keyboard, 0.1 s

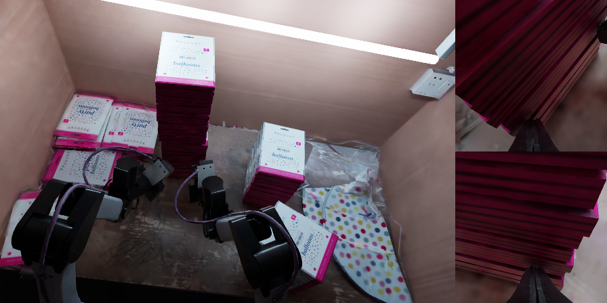R 32 841 451, -30 43 85, 95 3 32, 0. L -74 848 448, 56 50 66, 68 18 -71, 0. Camera 893, 13 83 55, 99 -15 0

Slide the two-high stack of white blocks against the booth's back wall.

R> a1 f8 s3 k2 l1 L> r1 w3
